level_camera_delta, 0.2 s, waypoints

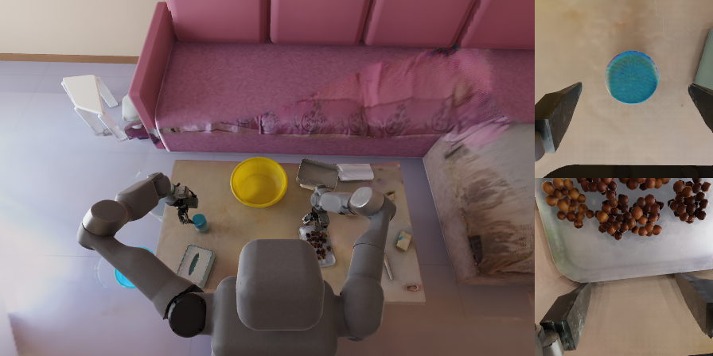R 257 1514 574, 1 100 1, -99 1 -17, 73. L -319 1351 555, 32 95 -1, -5 0 -100, 87. Camera 1523, 1 87 49, 100 -1 0

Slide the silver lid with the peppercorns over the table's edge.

R510500489499505500499 L500500501500500500501
